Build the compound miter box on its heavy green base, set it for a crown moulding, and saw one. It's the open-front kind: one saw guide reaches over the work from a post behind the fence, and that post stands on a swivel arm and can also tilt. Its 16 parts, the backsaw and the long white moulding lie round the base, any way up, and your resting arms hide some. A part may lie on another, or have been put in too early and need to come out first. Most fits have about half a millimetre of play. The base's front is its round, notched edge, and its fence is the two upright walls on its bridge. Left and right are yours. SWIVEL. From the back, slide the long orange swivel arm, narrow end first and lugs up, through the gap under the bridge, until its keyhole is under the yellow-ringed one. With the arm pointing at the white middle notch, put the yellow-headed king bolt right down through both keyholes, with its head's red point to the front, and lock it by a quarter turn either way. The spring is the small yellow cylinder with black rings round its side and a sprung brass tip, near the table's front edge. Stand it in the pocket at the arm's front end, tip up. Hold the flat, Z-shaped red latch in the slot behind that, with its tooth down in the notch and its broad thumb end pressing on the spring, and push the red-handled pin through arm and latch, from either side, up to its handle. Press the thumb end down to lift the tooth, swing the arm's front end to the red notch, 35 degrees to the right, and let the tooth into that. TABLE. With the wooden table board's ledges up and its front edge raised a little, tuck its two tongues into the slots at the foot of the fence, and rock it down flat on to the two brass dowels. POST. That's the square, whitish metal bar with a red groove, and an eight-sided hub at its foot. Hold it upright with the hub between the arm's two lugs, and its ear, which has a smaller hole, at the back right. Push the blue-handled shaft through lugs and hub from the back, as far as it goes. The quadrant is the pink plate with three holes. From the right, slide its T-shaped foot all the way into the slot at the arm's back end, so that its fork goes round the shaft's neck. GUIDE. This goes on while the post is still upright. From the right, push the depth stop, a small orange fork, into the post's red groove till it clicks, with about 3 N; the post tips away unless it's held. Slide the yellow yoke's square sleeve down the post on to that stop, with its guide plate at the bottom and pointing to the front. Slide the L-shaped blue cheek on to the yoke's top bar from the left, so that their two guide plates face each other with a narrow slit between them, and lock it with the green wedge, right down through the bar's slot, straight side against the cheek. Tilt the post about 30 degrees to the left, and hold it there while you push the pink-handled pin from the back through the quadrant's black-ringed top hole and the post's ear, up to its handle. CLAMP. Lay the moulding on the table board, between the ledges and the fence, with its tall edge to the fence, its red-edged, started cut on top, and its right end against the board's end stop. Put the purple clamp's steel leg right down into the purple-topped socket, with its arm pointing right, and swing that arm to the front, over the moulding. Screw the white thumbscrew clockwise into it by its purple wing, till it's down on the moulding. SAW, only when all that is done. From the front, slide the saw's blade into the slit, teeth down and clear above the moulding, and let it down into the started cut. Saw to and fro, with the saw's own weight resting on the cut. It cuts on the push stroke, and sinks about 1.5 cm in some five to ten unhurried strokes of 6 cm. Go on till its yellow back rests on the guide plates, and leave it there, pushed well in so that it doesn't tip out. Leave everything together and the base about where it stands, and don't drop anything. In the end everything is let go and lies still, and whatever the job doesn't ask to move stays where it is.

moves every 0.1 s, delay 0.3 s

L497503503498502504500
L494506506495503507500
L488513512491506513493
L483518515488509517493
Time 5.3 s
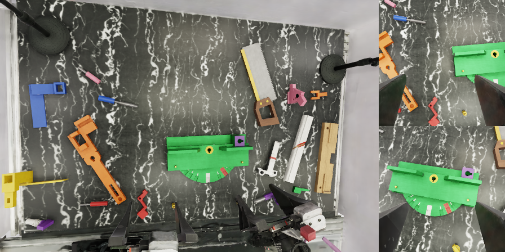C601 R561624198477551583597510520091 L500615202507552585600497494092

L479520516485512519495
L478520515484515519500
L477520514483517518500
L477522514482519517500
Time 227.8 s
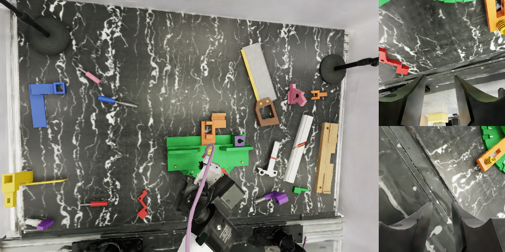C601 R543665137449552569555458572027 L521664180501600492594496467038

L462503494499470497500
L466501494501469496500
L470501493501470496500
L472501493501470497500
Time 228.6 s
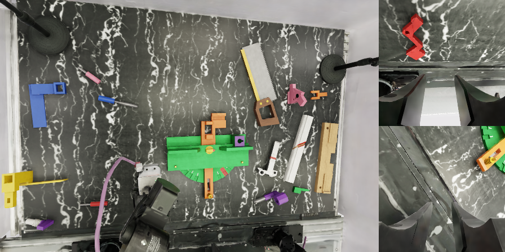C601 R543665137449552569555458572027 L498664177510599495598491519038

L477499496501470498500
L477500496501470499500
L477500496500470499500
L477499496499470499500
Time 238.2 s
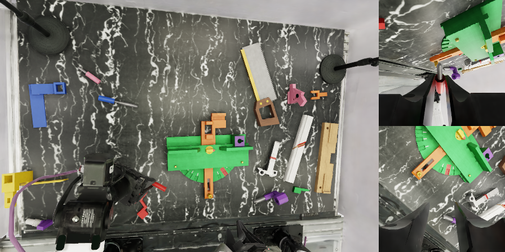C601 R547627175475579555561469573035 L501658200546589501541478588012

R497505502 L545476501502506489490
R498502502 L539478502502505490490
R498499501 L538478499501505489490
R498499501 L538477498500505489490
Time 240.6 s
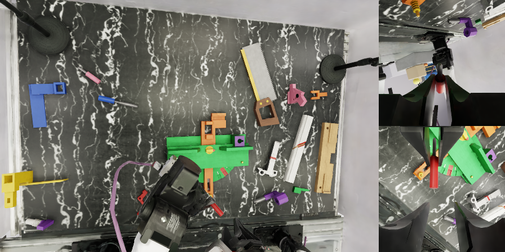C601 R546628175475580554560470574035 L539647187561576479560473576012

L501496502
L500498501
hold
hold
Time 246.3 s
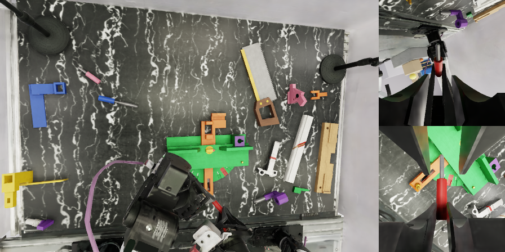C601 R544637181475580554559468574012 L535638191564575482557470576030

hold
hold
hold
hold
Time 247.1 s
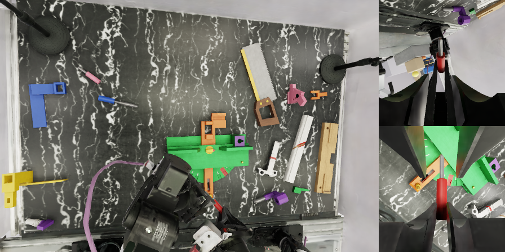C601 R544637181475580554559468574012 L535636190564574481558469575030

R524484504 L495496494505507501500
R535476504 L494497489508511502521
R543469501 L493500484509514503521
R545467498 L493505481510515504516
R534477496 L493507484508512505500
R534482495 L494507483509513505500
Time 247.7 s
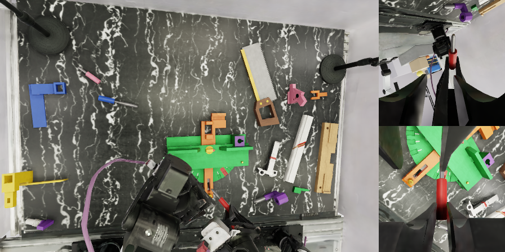C601 R551633183476580555560468573012 L534635189564574480563465569050

R535484493498498498490 L493509482510514505500
R541482492 L492511481511515506500
R535482492 L493510484509513505500
R535482489 L491512482510514506500
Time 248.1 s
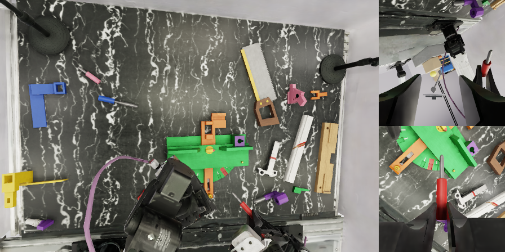C601 R562626183476580555560468573012 L533635185561576478570461560051

R536484487 L489516480510516507500
R534488488 L489516480510516507500
R533488487500498500490 L487519476511519507500
R529489486 L485521475512521508500
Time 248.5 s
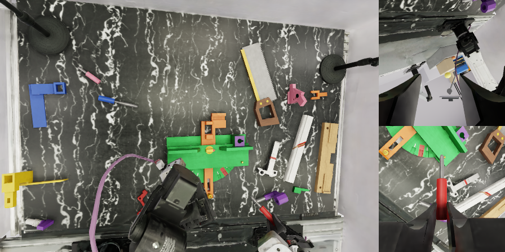C601 R572620181476580555561468573012 L533636182557579478577457546051

R519494489 L483523474513524508500
R511497493 L483523474514526508500
R503500496 L481523476514527508500
R500501498 L479524477514527508500
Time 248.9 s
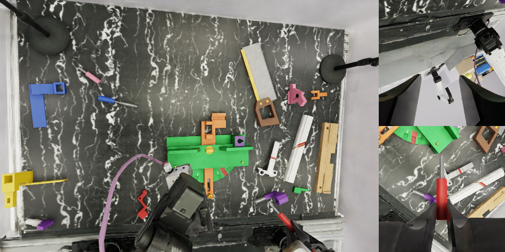C601 R582616177476580556561468573013 L531638175552582477585455527051

L478524479514527508500
L477524480514528507500
L477523482514528507500
L477523483513528507500
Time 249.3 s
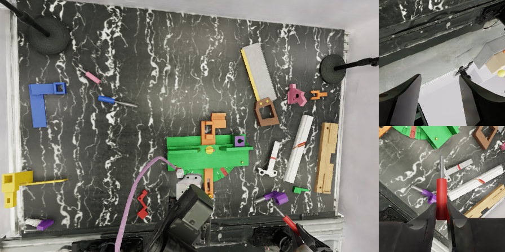C601 R583616176476580555560468574013 L528642169544587475589455500051

L476522485513528507500
L476522486513528507500
L475521487513529507500
L475521488513529507500
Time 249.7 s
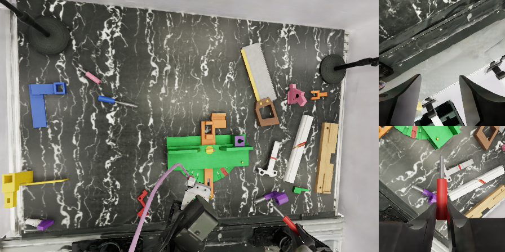C601 R583616176475580554559468574013 L524646164536590476586458472051

L475520490512529507500
L475521491512529508500
L476520493512529508500
L476520494512528508500
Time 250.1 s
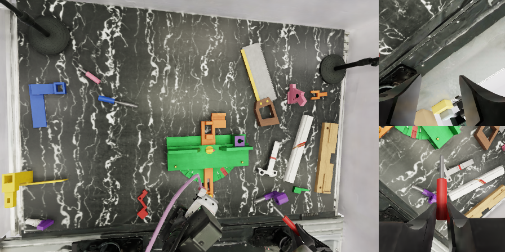C601 R583616176475580554559469574013 L520650159528593477576464447051

L477518496511526507500
L478516498510523506500
L480515500509522506500
L481515500509522506500
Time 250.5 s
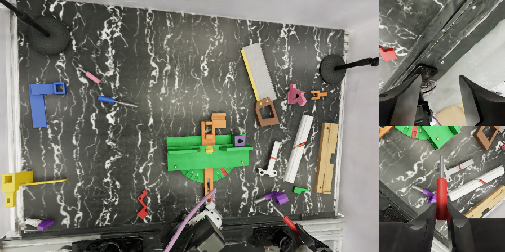C601 R583616176475580554559469574013 L515654156520596479561471426051

L482515500509523506500
L482516500509523506500
L483515502509523506500
L483514503509522505500
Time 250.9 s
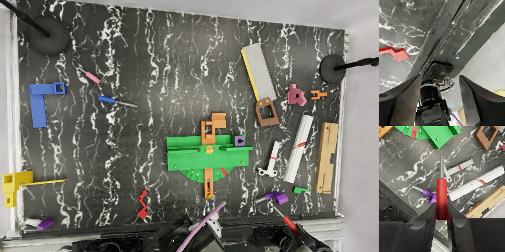C601 R583616176475580554559469574013 L512656155514597481545477414051

L484514504509521505500
L485513504509520505500
L485513504509521505500
L485514505509522506500
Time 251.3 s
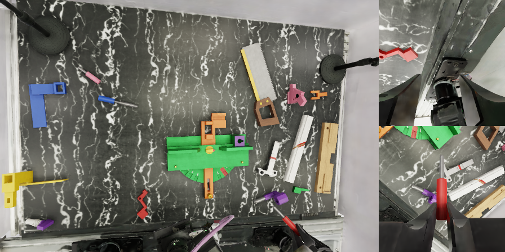C601 R583616176475580554559469574013 L508658154509598484528482406051

L484515505509525506500
L483515506509527507500
L484515507509529507500
L484515508510530507500
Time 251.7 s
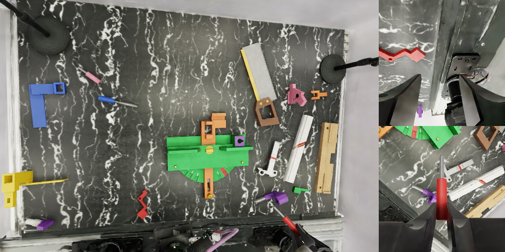C601 R583616176475580554559469574013 L505660153504599488509487401051

L484515509510530507500
L484515509510530507500
L485515510510530507500
L486515511510530507500
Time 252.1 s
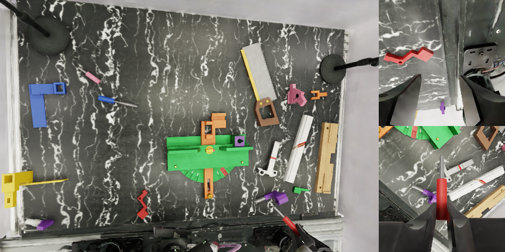C601 R583616176475580554559469574013 L502664153498600492483492402051

L487515511509531508500
L487515511509531508500
L488516511509528508500
L488515511508525507500
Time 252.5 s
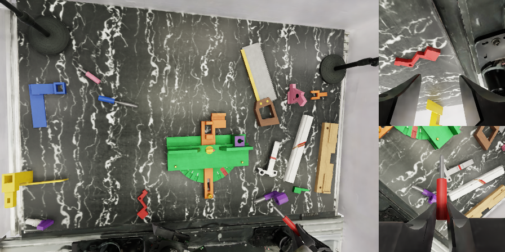C601 R583616176475580554559469574013 L498667154494600498458496409051

L491513511508520506500
L492512510507515505500
L493512509507512505500
L492513508506510505500
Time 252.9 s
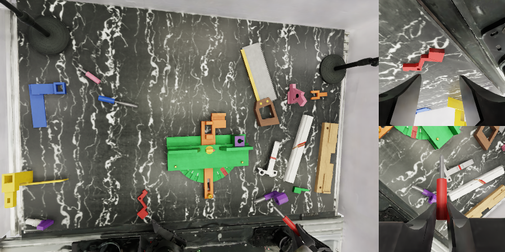C601 R583616176475580554559469574013 L496670155490599504438497421051

L492512507506509505500
L492509506505507504500
L493507506505505504500
L493505506505504503500
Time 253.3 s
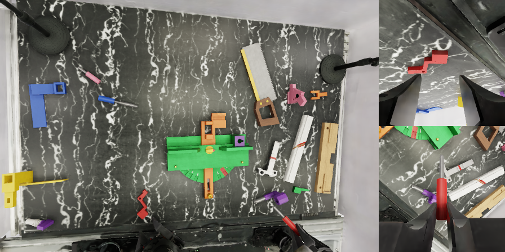C601 R583616176475580554560469574013 L495673156490599507432498427051

L493505505505503504500
L492505505505503504500
L492504504504502504500
L492504504504502504500
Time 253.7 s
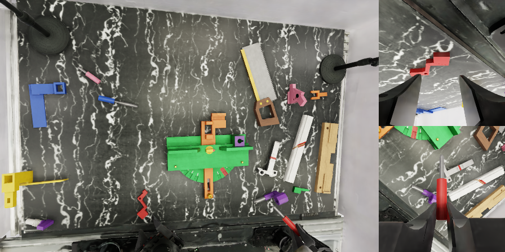C601 R583616176475580554560469574013 L495674156490599508430498429051

L496501503503501502500
L498501502
hold
hold
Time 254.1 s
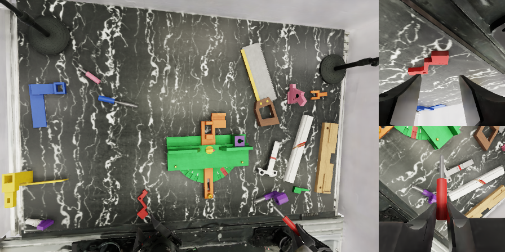C601 R583616176475580554560469574013 L493675157487599511428499430051

hold
hold
L499507500
L498514501
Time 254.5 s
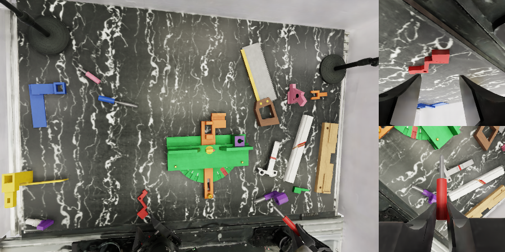C601 R583616176475580554560469574013 L493675158487598512428499430051

L498514501
L500514502
L502513503
L501511502
L499511502
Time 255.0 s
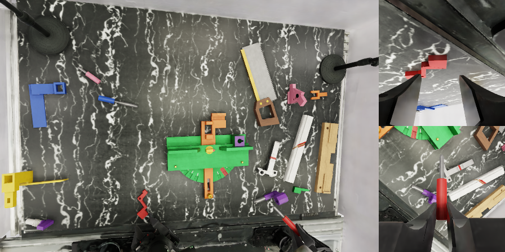C601 R583616176475580554559469574013 L492678158487598512428499431051

L500510503
L499510503
L498511503
L498511503
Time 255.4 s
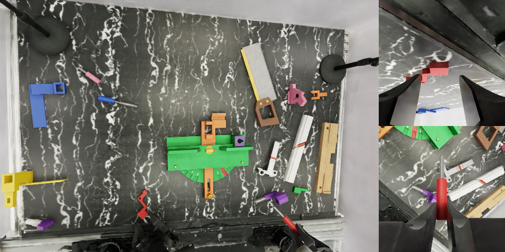C601 R583616176475580554559469574013 L493681158488598513427500432051

L498511503
L499508502
L500505502
L500502502
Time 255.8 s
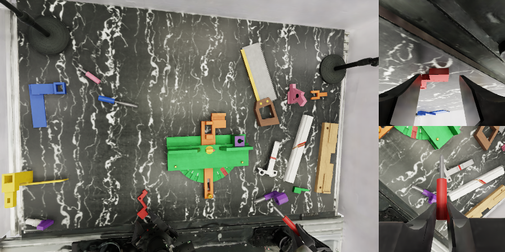C601 R583616176475580554559469574013 L492684158488598512427500431051

L499502502
L498502501
L498502501
L498501501
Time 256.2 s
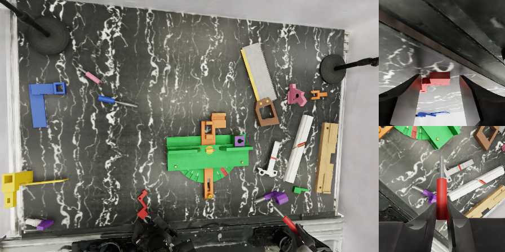C601 R583616176475580554559469574013 L492684158489599513427500432051

hold
hold
L501500500500500500460
L501500500500500500460
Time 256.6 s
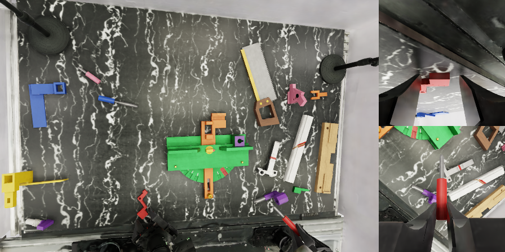C601 R583616176475580554559469574013 L492685159487598512428499431051

L501500500500500500460
L501500500500500499475
L501500500500500499475
L501500500500500499475
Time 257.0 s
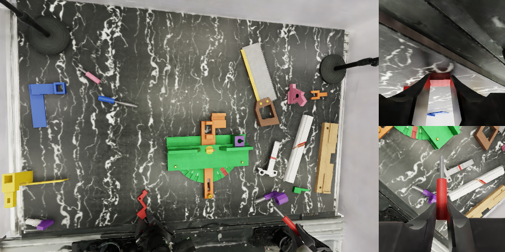C601 R583616176475580554559469574013 L492685159487598512428499431025

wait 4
R496511503497496499490 L503487500
R493521505494493497490 L506475500499499498490
R488534508490488497490 L512464500499495493490
R484541509487483498490 L517458500498491490490
R482537508488483500490 L513464497497490490490
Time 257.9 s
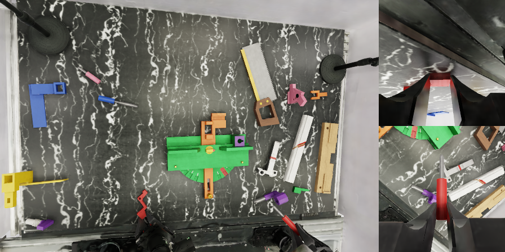C601 R583618177476581553559469575013 L492684159488598512428500431025

R481537508488481503490 L512475495495488490490
R480537507488480506490 L513485494494487489490
R482535506489481507490 L514489494494487488490
R482538505488480509490 L523491496494485484490
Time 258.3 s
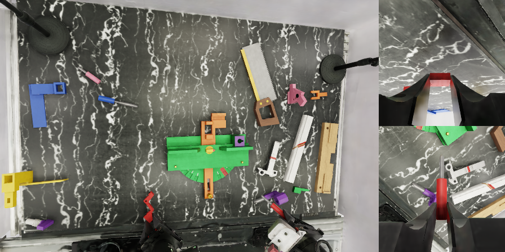C601 R582630180475588540549477584013 L499673161499599513432509427025

R481538505489479512490 L532491499494483480490
R483528503492483511490 L530492500495486482490
R484530502492482513490 L536493502495486479490
R482531501492481516490 L540493503495486477490
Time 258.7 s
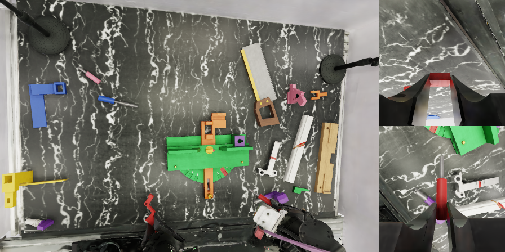C601 R580643183467591525538489592013 L501672159506599508442510419025

R485525500493484514490 L535493503496488480490
R486530499493484516490 L537492504495487479490
R484530499494483520490 L539492504494487477490
R485525498495485519490 L534492504495489480490
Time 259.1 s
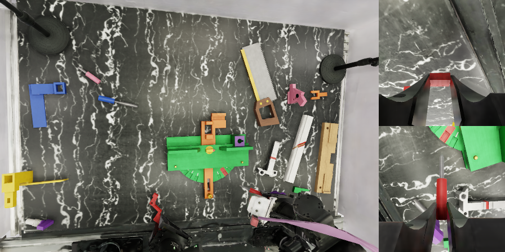C601 R580654185457589513528500596013 L509672160521598506455515412025

R486528497496485522490 L538491505494488478490
R483526496498485526490 L540491505493488476490
R483528493500485530490 L544489507492487473490
R483529493501486532490 L546488509491487471490
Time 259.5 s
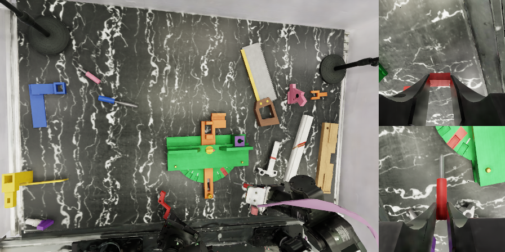C601 R579664185446584504518507598013 L517670162535594505466518408025

R479522492504487533490 L547485509491488469490
R477515494506489533490 L548483510491489468490
R475508495507491529490 L547479510490490467490
R474505496506493525490 L547475511491491466490
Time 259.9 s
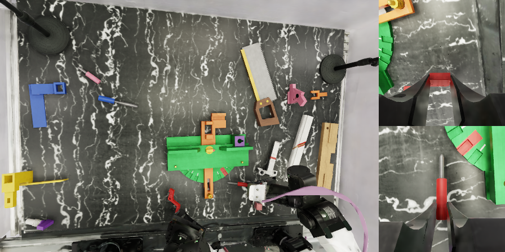C601 R579677183429570497508512599013 L527668165553585505482517403025

R480502495504494517490 L545471512491493466490
R487502493500496510490 L543470512491495465490
R493502492498497505490 L540468511492497466490
R496503490496498503490 L537467510492499466490
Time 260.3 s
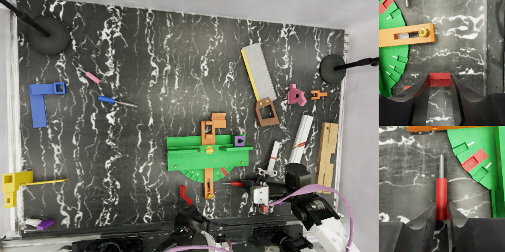C601 R574680184415552499501504600013 L537665169572569507497512401025

R497502490495498502490 L532468507493501467490
R497503489495498502490 L528468506494502468490
R498502489495498502490 L523474504496504469490
R498502490495499501490 L520478503497506470490
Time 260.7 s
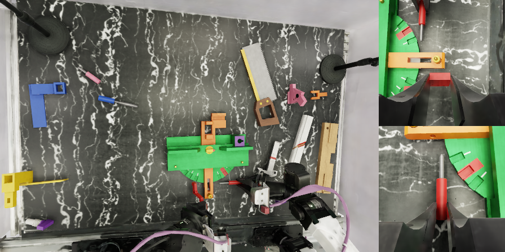C601 R573680184413550500500501600013 L544659173587549507505504400025

R499502491496499500490 L516484501499506476490
R500502492496499500490 L513485499501506481490
R500502493497500499490 L512483497503505485490
R501502494497500499490 L510486497503505487490
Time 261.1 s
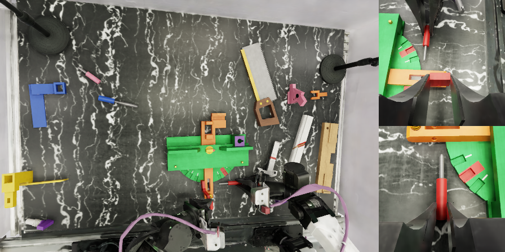C601 R572680184412548499499502600013 L547660175595531504506495400025

R501502495497500499490 L507491498502504490490
R502502497 L505496497501503492490
R502502498 L504496497501503493490
R502502499 L504494497501503494490
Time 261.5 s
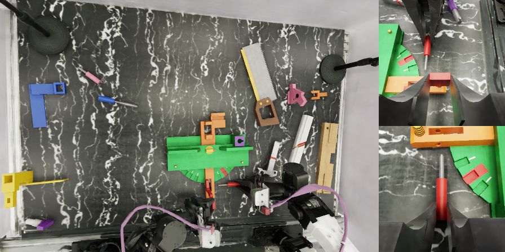C601 R572680183412547497498503600013 L549659174597523502503496400025

R502502500 L504494497500502495490
R502502500 L503494497500502496490
R502502500 L503494497499502496490
R502502500 L503494498500502497490
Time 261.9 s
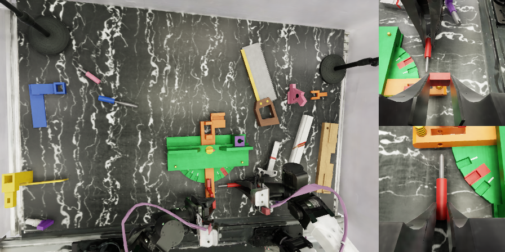C601 R572680182412547497498504600013 L549659174598520502502497400025

R502502500 L503494498499502497490
R502502500 L502495498500502497490
R502502500 L502495499
R501502500 L501497499
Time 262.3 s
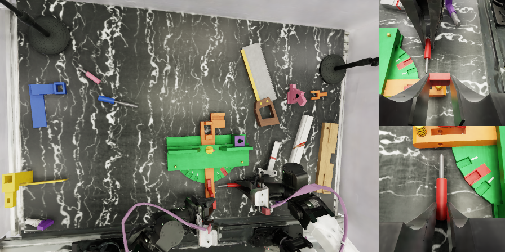C601 R572680182412547496498504600013 L549659174598519501502497400025

R501502500
hold
hold
hold
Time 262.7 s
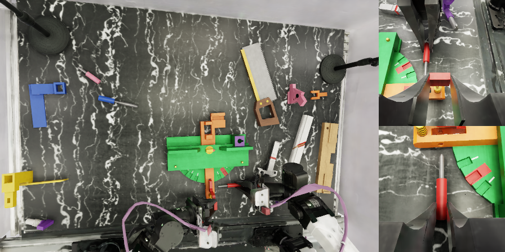C601 R572680182412547496498504600013 L550657173599516500500497400025

hold
L501502501500499502490
L502503501500498502490
L503504501500497503490
L504504501500496504490
L503504502499496504490
L503503501499497503490
L503500502500498502490
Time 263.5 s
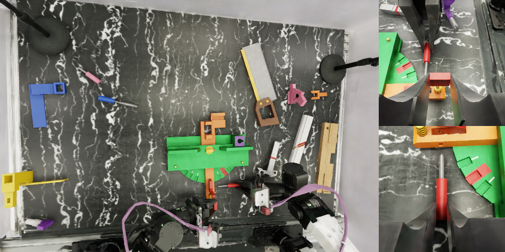C601 R572680182412547496498504600013 L550658174599517501502497400025

L503499502
L503499502
L503499502
L502499502
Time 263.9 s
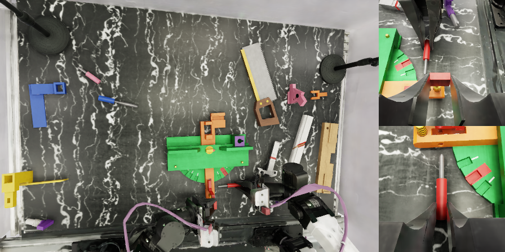C601 R572680182412547496498504600013 L550659173598519502503496400025

L501499502
hold
hold
hold
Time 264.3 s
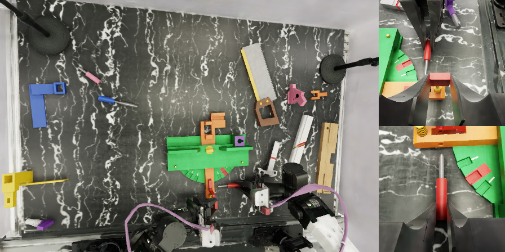C601 R572680182412547496498504600013 L551659174598520503504496400025

L500500500
L501502501
L501502500
L501502500
